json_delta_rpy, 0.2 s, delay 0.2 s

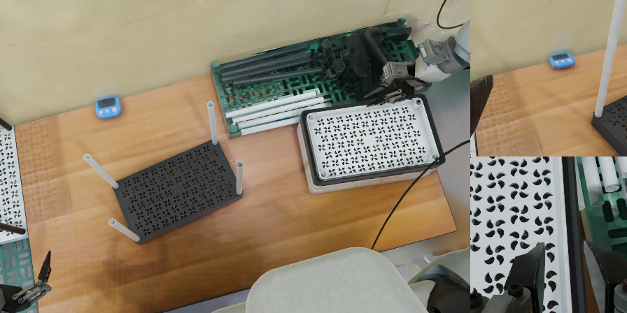R 483 -370 145, 6 57 -82, 99 -10 0, 26. L 299 458 291, 90 -36 -25, -37 -93 1, 101. Camera 91 83 1208, 30 -8 -95, -25 -97 0

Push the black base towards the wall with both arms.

{"right": {"position": {"x": -6.5, "y": 37.5, "z": 1.7}, "rotation": {"roll": 0.2, "pitch": 0.1, "yaw": 2.1}, "grip": 0.30}, "left": {"position": {"x": -9.7, "y": -14.7, "z": -25.7}, "rotation": {"roll": 1.0, "pitch": 2.5, "yaw": -0.7}, "grip": 0.94}}
